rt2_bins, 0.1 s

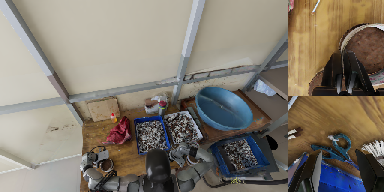R 199 -116 38, 15 18 -97, -75 66 1, 42. L 195 346 65, 22 -42 -88, -97 -21 -13, 3. Camera -126 78 1079, 67 -2 -74, -3 -100 0

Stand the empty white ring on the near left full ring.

0 128 128 128 128 128 128 123 130 127 125 135 137 128 255
